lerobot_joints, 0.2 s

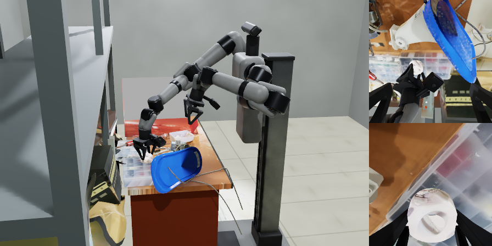R joints -54 -15 -66 -45 -32 6 -74, 487 150 75, -2 2 -100, 71 71 0, 47. L joints 52 97 98 -142 15 -49 -86, 300 199 268, 30 0 -95, -5 100 -1, 89. Camera 465 1805 836, -8 -94 -34, -100 9 0
{"right_j1.pos": -53.9, "right_j2.pos": -15.3, "right_j3.pos": -65.8, "right_j4.pos": -44.8, "right_j5.pos": -32.1, "right_j6.pos": 6.3, "right_j7.pos": -74.0, "right_grip.pos": 52, "left_j1.pos": 51.8, "left_j2.pos": 97.3, "left_j3.pos": 98.5, "left_j4.pos": -142.1, "left_j5.pos": 14.7, "left_j6.pos": -49.2, "left_j7.pos": -86.2, "left_grip.pos": 99}

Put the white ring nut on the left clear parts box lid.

{"right_j1.pos": -53.7, "right_j2.pos": -16.8, "right_j3.pos": -65.4, "right_j4.pos": -44.2, "right_j5.pos": -32.4, "right_j6.pos": 6.1, "right_j7.pos": -74.0, "right_grip.pos": 2, "left_j1.pos": 51.8, "left_j2.pos": 97.3, "left_j3.pos": 98.5, "left_j4.pos": -142.1, "left_j5.pos": 14.7, "left_j6.pos": -49.2, "left_j7.pos": -86.2, "left_grip.pos": 99}
